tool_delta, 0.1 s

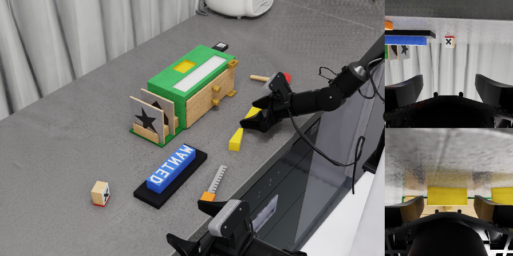R 158 781 1019, -77 51 38, -44 -1 -90, 85. L -5 701 582, -78 14 61, -61 3 -79, 89. Camera 806, 0 63 78, 100 0 0

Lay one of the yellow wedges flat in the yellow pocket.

R498500499500499500501 L500500500500500500500
